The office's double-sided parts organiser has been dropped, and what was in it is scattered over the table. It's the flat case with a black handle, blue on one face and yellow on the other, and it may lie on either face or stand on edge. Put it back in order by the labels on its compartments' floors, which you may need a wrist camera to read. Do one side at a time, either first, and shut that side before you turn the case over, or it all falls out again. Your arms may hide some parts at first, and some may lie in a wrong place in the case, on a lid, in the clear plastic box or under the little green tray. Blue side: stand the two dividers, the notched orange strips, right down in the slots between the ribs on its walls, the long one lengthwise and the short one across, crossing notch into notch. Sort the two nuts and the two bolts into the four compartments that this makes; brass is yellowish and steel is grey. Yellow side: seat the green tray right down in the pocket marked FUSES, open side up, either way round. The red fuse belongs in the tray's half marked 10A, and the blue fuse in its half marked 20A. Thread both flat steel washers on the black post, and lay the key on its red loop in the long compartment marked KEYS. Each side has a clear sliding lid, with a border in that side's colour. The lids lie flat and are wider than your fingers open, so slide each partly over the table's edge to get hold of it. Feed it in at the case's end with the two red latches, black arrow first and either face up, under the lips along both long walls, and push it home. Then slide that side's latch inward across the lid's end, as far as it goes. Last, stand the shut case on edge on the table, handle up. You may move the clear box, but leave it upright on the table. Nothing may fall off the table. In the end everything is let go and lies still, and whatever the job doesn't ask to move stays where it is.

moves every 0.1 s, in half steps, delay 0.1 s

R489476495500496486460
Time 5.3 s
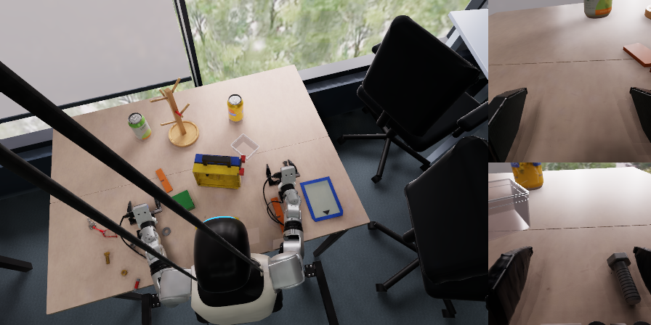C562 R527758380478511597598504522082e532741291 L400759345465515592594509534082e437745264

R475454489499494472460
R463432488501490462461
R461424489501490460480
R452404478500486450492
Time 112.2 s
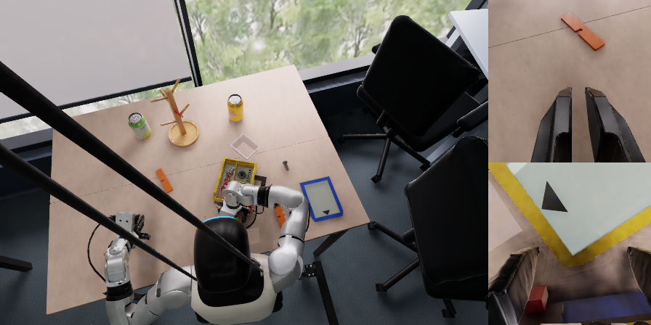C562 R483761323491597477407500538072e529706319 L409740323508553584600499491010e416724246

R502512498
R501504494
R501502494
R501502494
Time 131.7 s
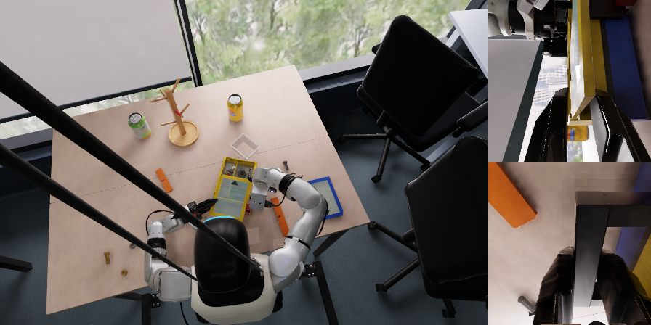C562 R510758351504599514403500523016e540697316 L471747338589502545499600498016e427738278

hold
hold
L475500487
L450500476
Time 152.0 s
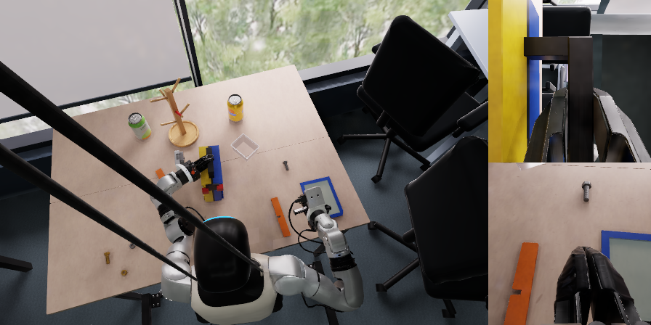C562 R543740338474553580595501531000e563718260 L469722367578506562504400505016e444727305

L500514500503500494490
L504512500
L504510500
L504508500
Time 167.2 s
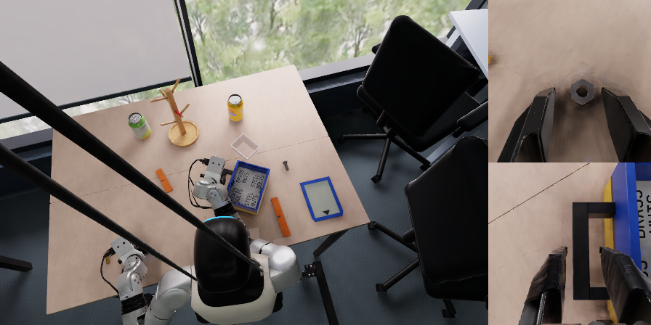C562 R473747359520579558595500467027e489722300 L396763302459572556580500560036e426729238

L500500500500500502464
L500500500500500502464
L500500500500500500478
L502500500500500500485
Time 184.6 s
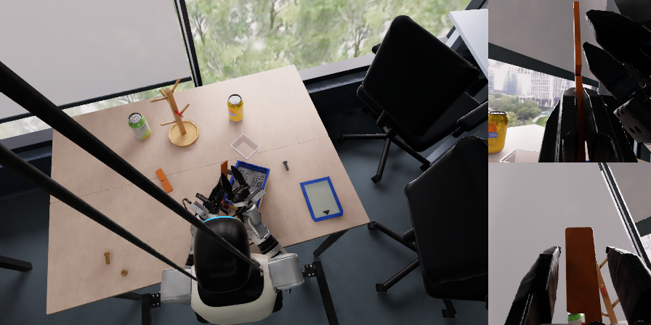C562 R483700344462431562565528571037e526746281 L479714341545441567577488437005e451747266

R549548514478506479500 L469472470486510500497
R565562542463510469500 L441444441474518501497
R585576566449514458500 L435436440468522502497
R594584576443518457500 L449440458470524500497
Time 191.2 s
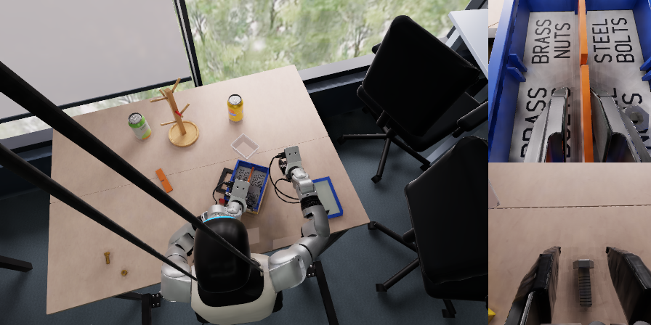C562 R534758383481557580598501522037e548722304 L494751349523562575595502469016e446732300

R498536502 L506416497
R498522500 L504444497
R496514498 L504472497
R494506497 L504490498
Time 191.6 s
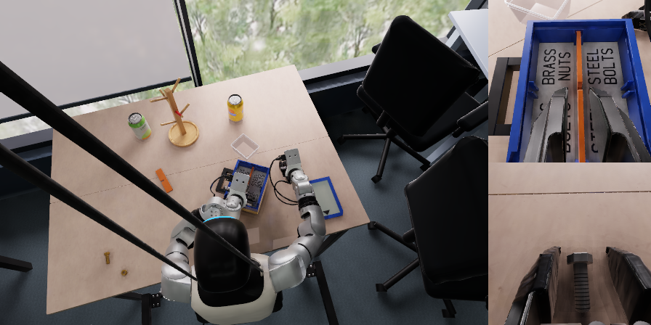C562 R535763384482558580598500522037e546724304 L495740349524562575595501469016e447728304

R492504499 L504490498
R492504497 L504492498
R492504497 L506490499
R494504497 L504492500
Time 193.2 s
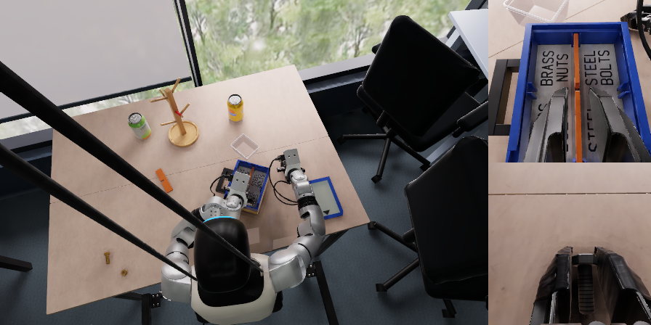C562 R534763384481557580597500523019e545724305 L495739349525561575595500469016e448728304

R502502500498500500483
hold
hold
hold
hold
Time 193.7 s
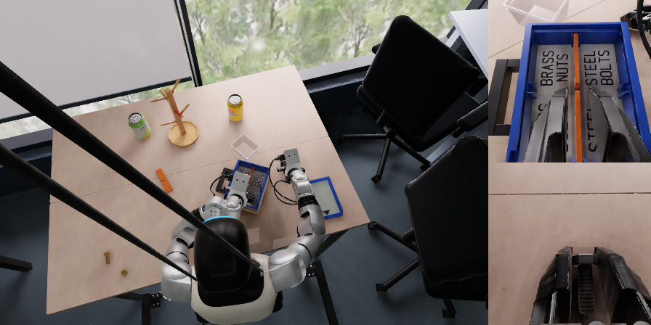C562 R534763384481558579597501523019e545723305 L495739349525561575595500469016e447728304

R500474498 L445500508504482500530
R498448498500498498490 L390500513506466501530
R465416490493472491490 L349494516510454499518
R435390488491448487490 L349488516512452497500
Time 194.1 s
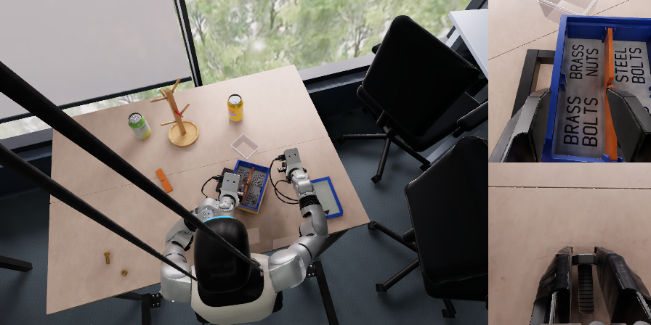C562 R535760382482562577597498525019e547721305 L483740350514560579598502481045e442730301

R413394471482428480490 L349488516512452497500
R405416454475420477490 L347488520512452499500
R407444439473416477490 L344488522512450499500
R410466429472416479490 L345488520512450499500
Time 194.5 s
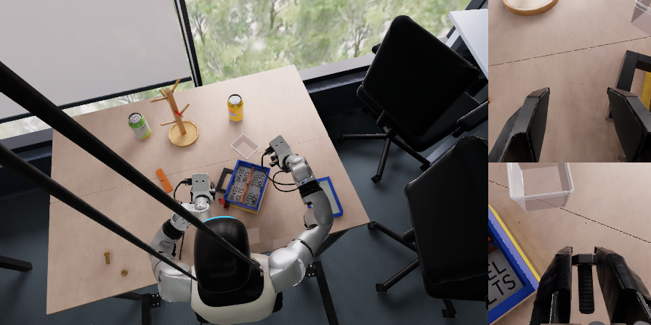C562 R520742378460572557578494563019e548709310 L456740352490556582599503510046e429731293

R412502411476416485490 L343496520512450499500
R409524399479416489490 L339506519512448499500
R436520430490442497490 L373554515512452499500
R465502470500470502490 L408598511512456501500
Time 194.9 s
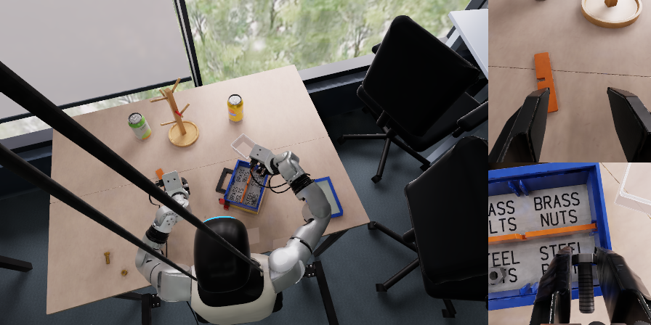C562 R505743362448583521540501592019e545703313 L431742355467552579593501538046e422730286

R488490497503490504490 L449578508510472503500
R492486503505496505490 L473532507505486507500
R493486505506498503490 L487498505503496504500
R493486507506498503490 L496498502
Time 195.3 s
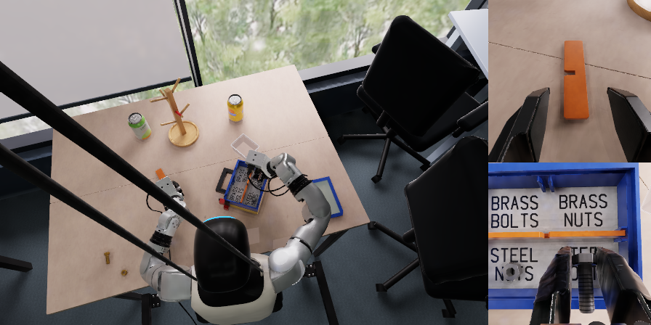C562 R503745359447583516533503594019e545704313 L422753356455549575586500552046e424735282

R495488507506498503490 L496498502
R495488507 L496498500
R497492506
R500496502
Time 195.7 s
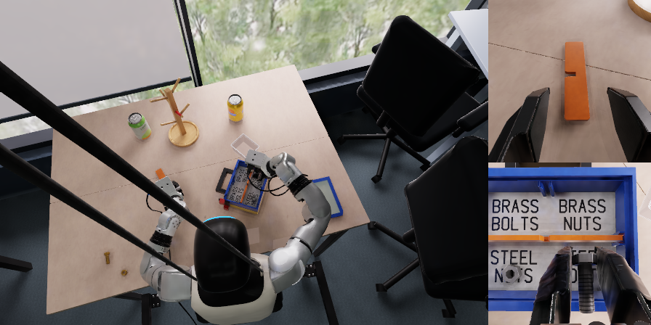C562 R502744360446582517532501595019e545704313 L422753356455549575586500552046e424735282

R500498500
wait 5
R500512504
R501526508
R501542508
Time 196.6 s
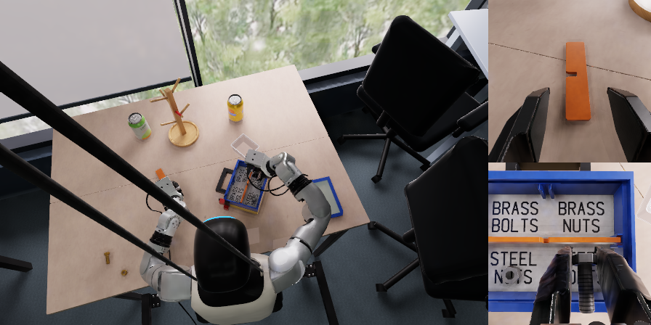C562 R502744360445582518531501595019e545704313 L422753356454548575585500552046e424735282

R504554502
R502548498
R500538500
R500522500
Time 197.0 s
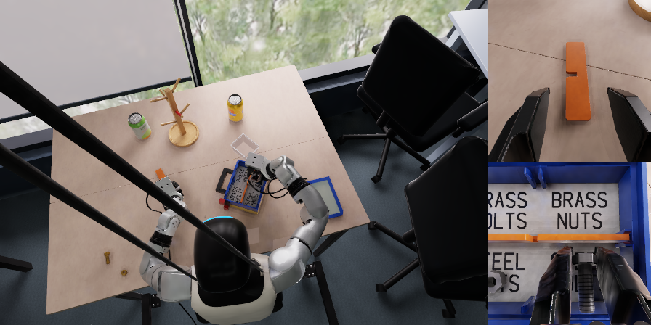C562 R502751361445582518532501595019e544707313 L422753356454548575585500552046e424735282

R500514498
R502508496
R502508496
R502508496
R502508496
R500506498
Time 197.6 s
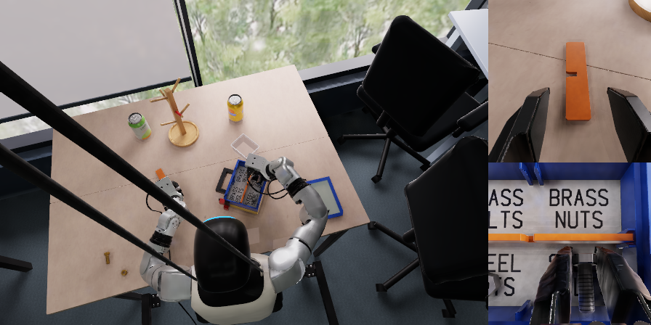C562 R502752361445582518532500595019e544708313 L422753356454548575585500552046e424735282

R500504498
hold
hold
hold
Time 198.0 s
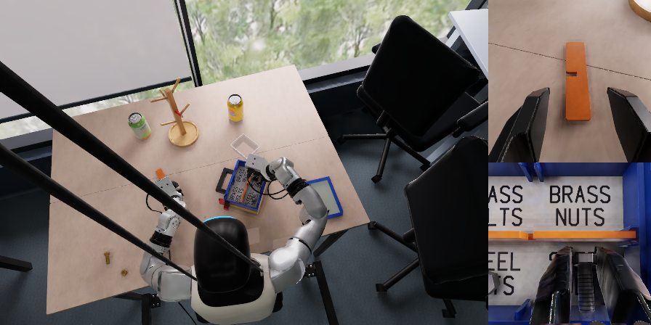C562 R502753361445582518532501595019e544708313 L422753356454548575585500552046e424735282

hold
R500500500500500502514 L492520515
R500500500500500502506 L482538530
R498472500 L480548530
R500444502 L487544521
R500422500 L495536509
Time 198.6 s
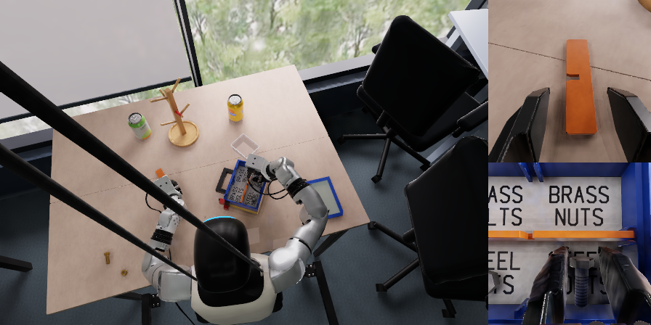C562 R503751361446582518532500595025e544707313 L419759359454549575585500552046e426735283

R498418500 L501530506
R498448496 L503518504
R498476496 L504510502
R498494496 L504504500
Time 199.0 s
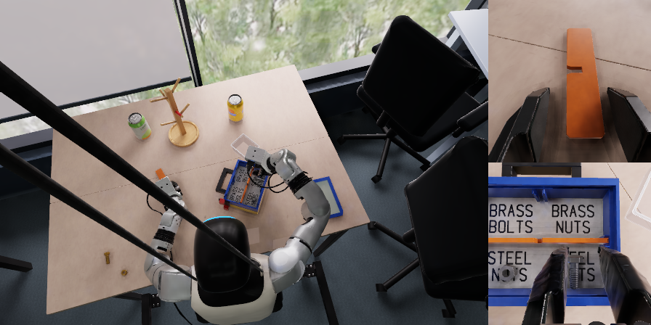C562 R503740362446582519532499595024e545702314 L418763360454548575585500552046e427736284

R498494500 L504504500
R498494500 L504504500
R500496500 L506504501
R500496502 L504504500
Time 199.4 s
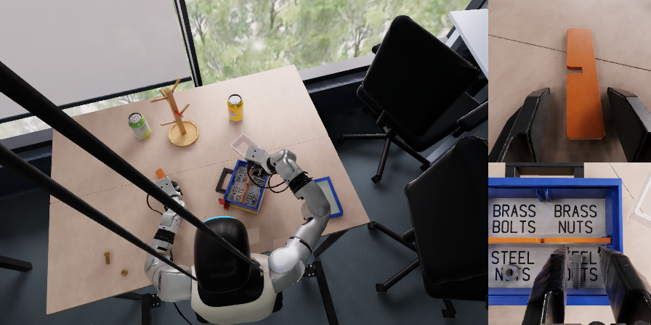C562 R503740361446582518532500595024e545702314 L418763360454548575585500552046e427736284

L504504500
L502502500
L502502498
hold
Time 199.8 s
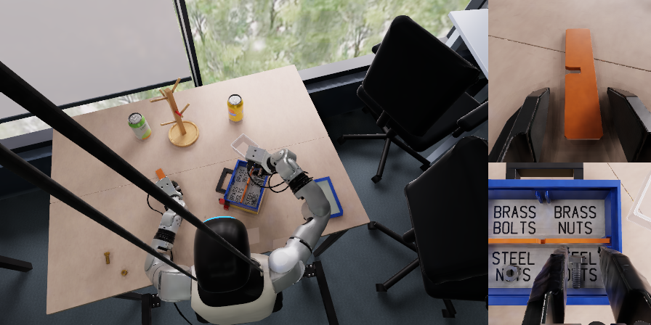C562 R503739362445582518532500595024e545702314 L419763360454548575585500552046e427736284

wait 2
L502502500500500500460
L500502500500500500460
L498502498500500500469
L496502498500500500477
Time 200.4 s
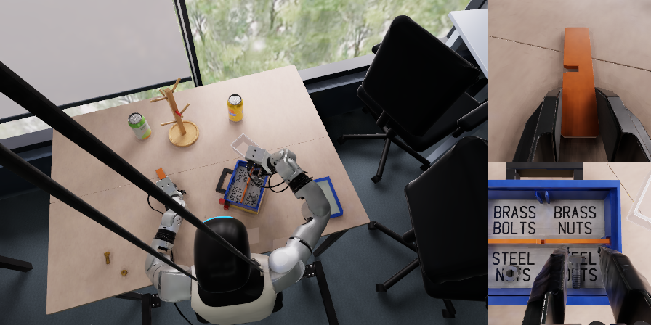C562 R503739362445582518532500595024e545702313 L419763361455548575586499552025e427736284

L496502498500498500477
L496502498498498502477
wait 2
R491480487522478505500
R483458476545456509500
R476442469563438512500
R468436468569432512500
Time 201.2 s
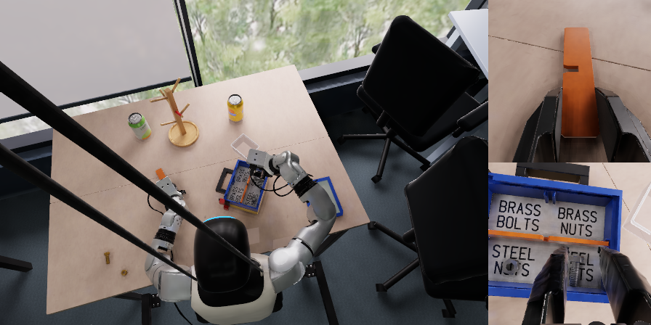C562 R502736359440577521519488597024e549702310 L419763360454548575585500552025e427736284

R469436472571432511500 L504474498502502500490
R475438473574434507500 L506446499504506500490
R479440475574436505500 L535428492518524498490
R483444474574438503500 L559420491532540498490
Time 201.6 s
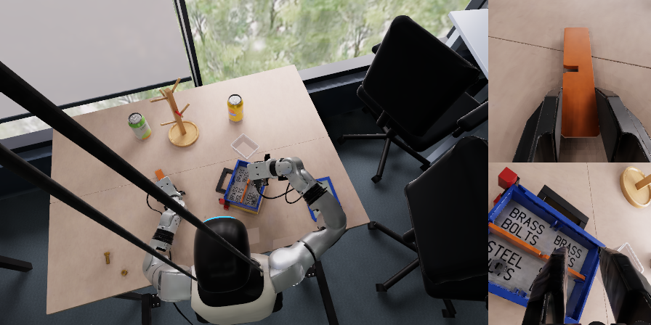C562 R497725354427564524484450585024e555702305 L419760359455549575586502550025e425735282

R485448476574438501500 L591414483549560498490
R490452479575442499500 L609398481559572499490
R490456479577444497500 L618388476564580500490
R491460477577446497500 L622382472567582498490
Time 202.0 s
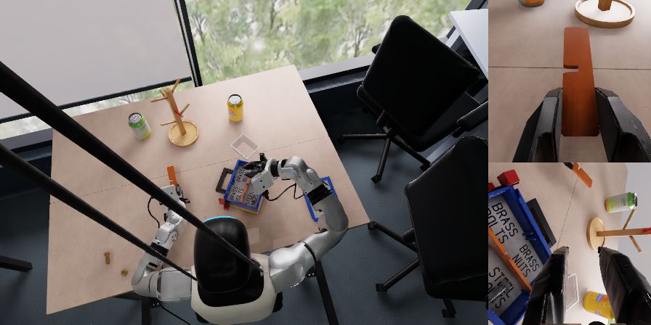C562 R494716350418553521460420545024e555702304 L432750354484531594598495519025e420734272

R489466475579452495500 L621384466567582498490
R489468473581456494500 L619386462565582498490
R485474470586468492500 L618388458564582500490
R480480465588474492500 L616392453563580499490e508508515
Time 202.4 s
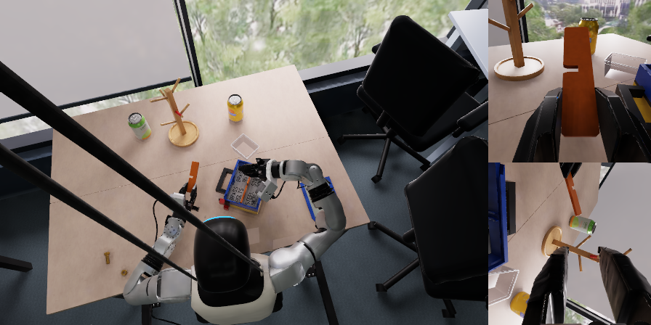C562 R492709347413545521453412491024e555704304 L452734349531498595595496469025e417732267

R474486461591490495500 L613398451562580501490e516514532
R470484460597498499500 L611402449560580501490
R479482475568504502500e505554474 L569432464542552501490
R491478491538502503500e497528492 L531468477520524498490
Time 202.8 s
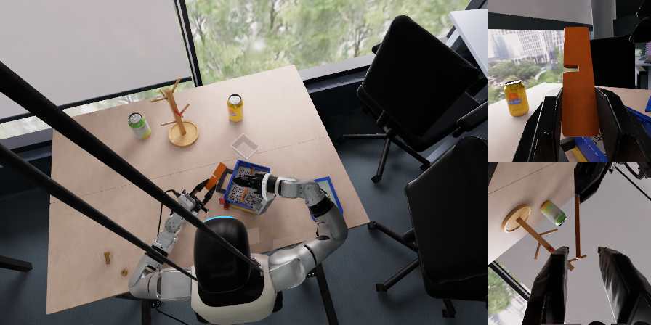C562 R487709340412533534453429448024e557711300 L471719343569472566571513431025e419733272

R502488502512502499500 L505486489508506499490
R504504502 L503484492508504497490
R502508500 L503486492506504497490
R502508500 L501486494506502497490
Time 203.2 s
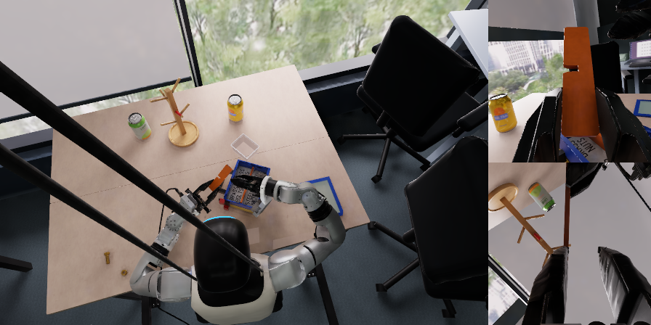C562 R487705339412528537454435440024e557714299 L473717341573469561567516428025e420733273

R502506500 L500488496
R500504500 L500490496
L500492498
L500496498
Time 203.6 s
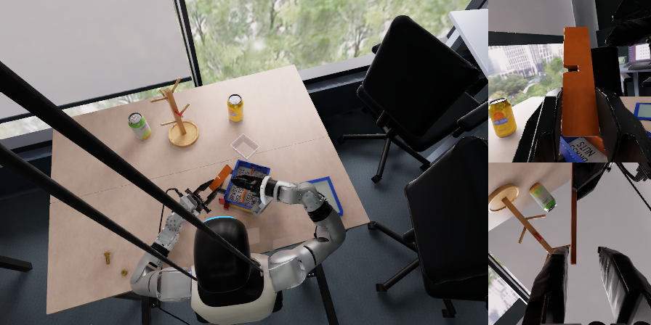C562 R487706339412528538453435440024e557714299 L473716341573467560567517428025e420733273

hold
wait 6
R487506509
R476512517
R467512522
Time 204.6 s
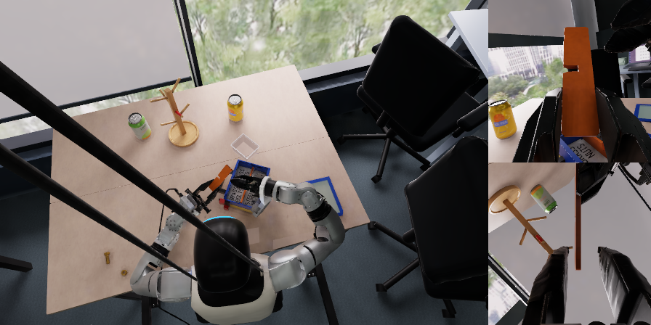C562 R485707339412529537453435440024e556714300 L473716341573467560567517428025e420733273

R469514523
R472512519
R472510517
R482504512
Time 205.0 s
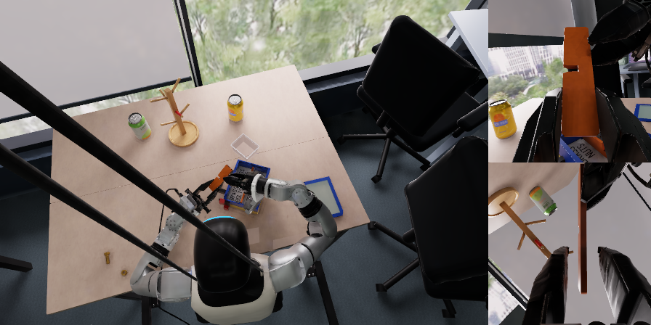C562 R480709342412529537453435440024e552716304 L473716341573467560567517428025e420733273

R491500507
R498498504
R498494502
R498494502
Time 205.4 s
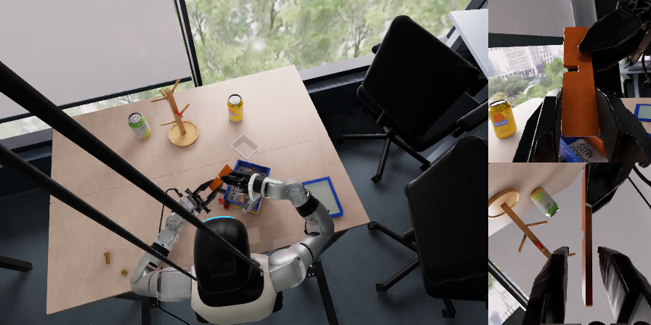C562 R479710343412530537453435441024e550717305 L473716341573467560567517428025e420733273

R498494502
R498494502
R498496500
hold
hold
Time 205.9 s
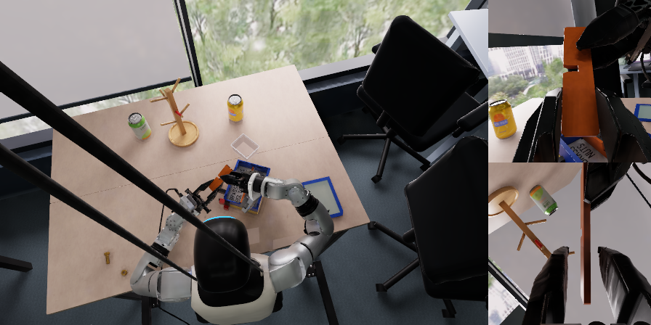C562 R479710344412529538453435441024e550717305 L473716341573467560567517428025e420733273

hold
R500500500500500498476
R500500500500500498476
R500500500500500498489
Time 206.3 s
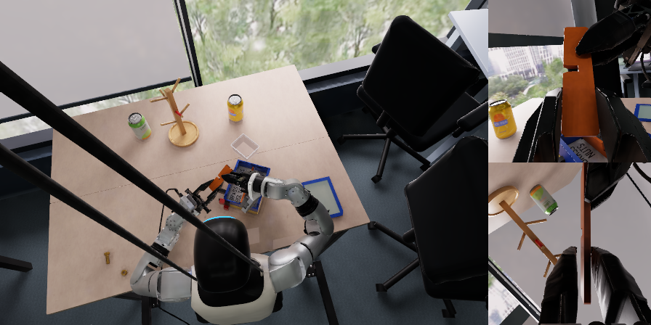C562 R478710344412529538453435440008e550717305 L473716341573467560567517428025e420733273

hold
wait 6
L502500500500500500515
L502500500500500500515
L500500500500500500512
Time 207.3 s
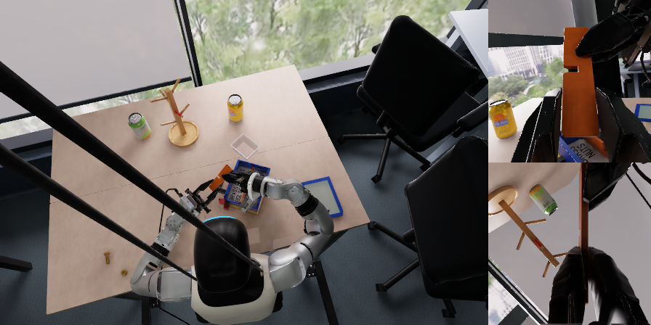C562 R479710344413530539451436441005e550716305 L473716341573467560567517428031e420733273

R497496496
R497496496
R498498496
hold
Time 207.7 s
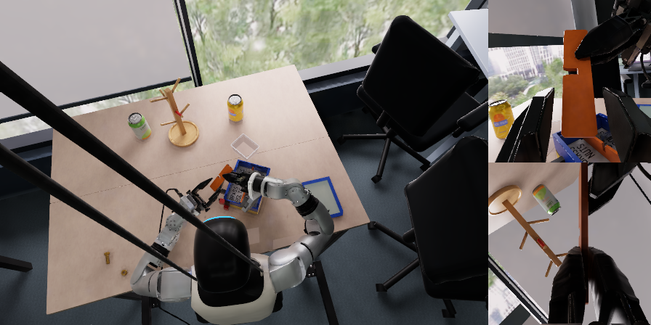C562 R479710344413530539451436441005e550716305 L473716341573467560567517428038e420733273

L478510483
L456520465
L443528457506494515500
L442524461513488526500
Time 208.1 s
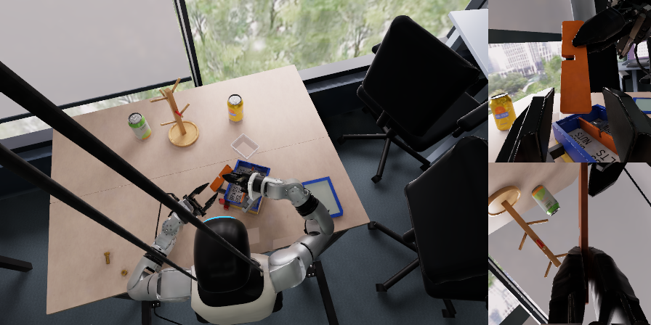C562 R479710344413530538452436441005e550716305 L469719337573469560567517428038e418732268

L438538464516476552500
L432548464516466570500
R504502500468496500497 L423550467510456582500
R510506503434494498497 L419546470508454584500
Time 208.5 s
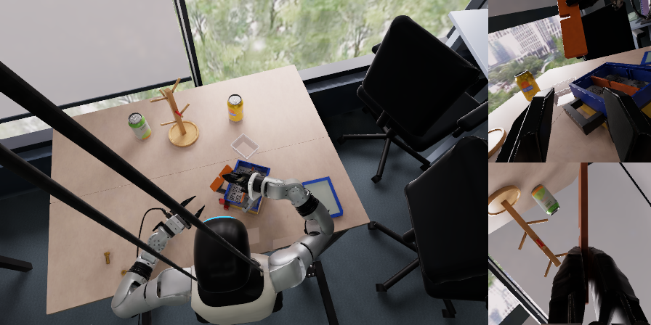C562 R479710344413531538452435441005e550716306 L457728329571490570567542439038e413723256

R518514504409500501497 L408542477497446578500
R524522503401508502497 L397540482491440575500
R526528501403520505497 L385536482482430562500e515450439
R528524505405530505497 L375534481478424552500e520474450
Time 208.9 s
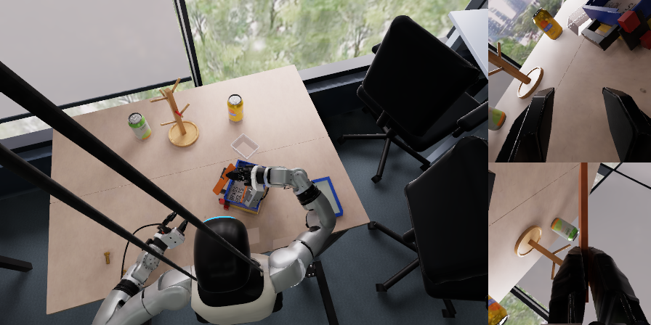C562 R482712345413545521451416478005e550709308 L442738323543523587558567454038e411709244

R527528507411542505497 L362534473470414531500
R529530510413548504497 L359538463464412516500
R529536508417554502497 L357536451463410492500
R529536508421556501497 L360536439463412475500
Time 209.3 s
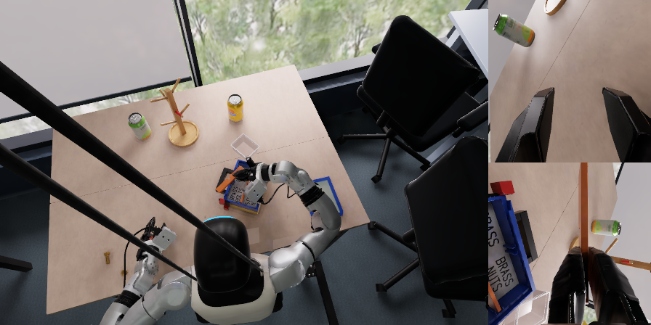C562 R487717346417552518455417534005e553707306 L420743318494541591565571472038e414707237

R529542510424560497497 L363534429467416458500
R529546510426562495497 L370532424470422448500
R531552510427566491497 L371526420475428437500
R533552512429566489497 L375522419478434429500
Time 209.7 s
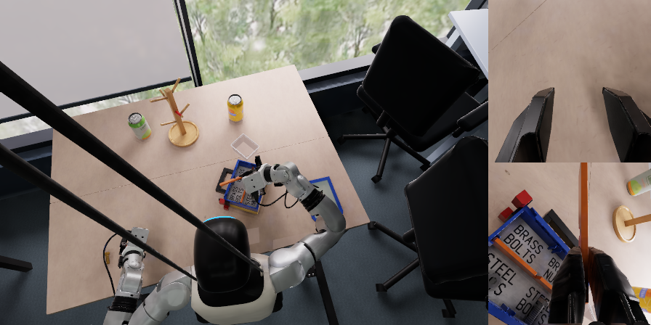C562 R492724348424562521475443579005e555706305 L399749308468562571588547497038e417710234

R535556514431568484496 L379516415483440421500
R535562512432568482496 L382512411488444418500
R537568514432570476496 L419502438494460445500
R539570515433572472496 L454500462499476474500
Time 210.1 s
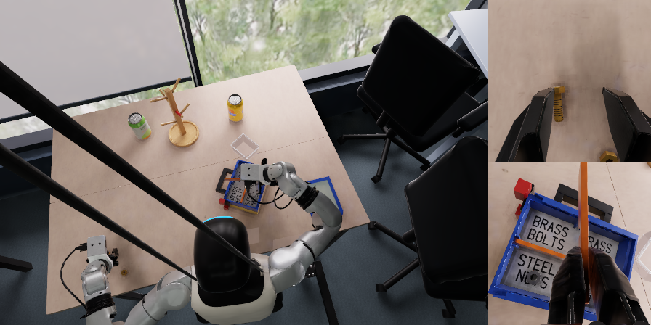C562 R496732350438576520507479598005e552704308 L380752295481581556597507524038e414707237

R529548510456548477496 L486500482499490494500
R524528503477526487496 L491498489
R514508502495510495496 L491498491
R504500502 L493498491
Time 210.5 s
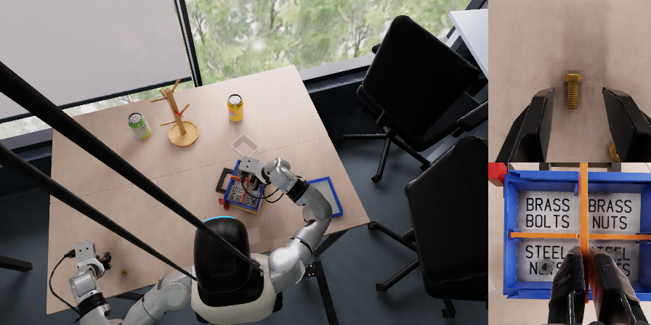C562 R500740351451586515530500595005e546704312 L378752293483582555596500530038e413706238

R504498502 L493498493
L495498495
L497500496
hold
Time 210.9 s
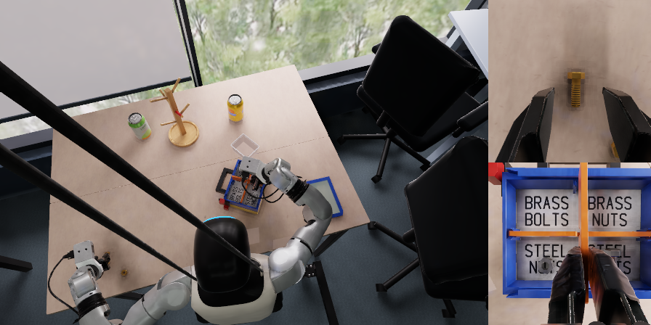C562 R500740352452586515532501595005e546704312 L377752292483582554595500531038e413705238

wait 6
R500508498
R498516498
R498522498
R497522496
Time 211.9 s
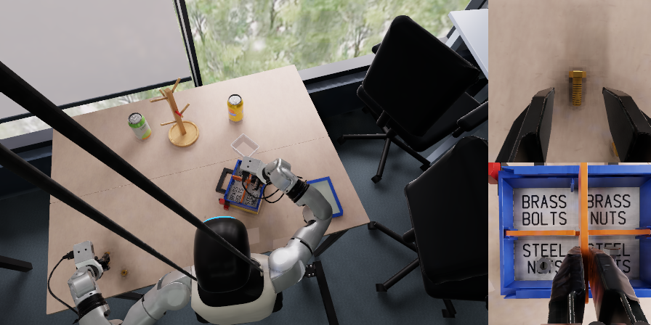C562 R501741352452586516533501594005e546705312 L377752292482583554595500531038e413705238

R494516497
R492512499
R492510501502496502496
R494514499503496504496
